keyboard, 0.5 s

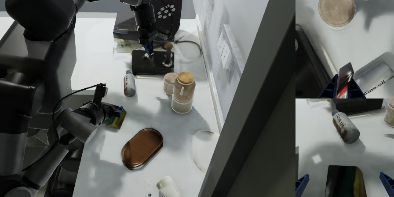R -164 796 731, 25 51 82, 96 1 -29, 100. L 15 725 1003, 19 96 -19, -46 -8 -88, 12. Camera 912, 0 72 70, 100 0 0

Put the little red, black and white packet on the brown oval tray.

L> d38 f51 s135 k9 e3 j4 x12
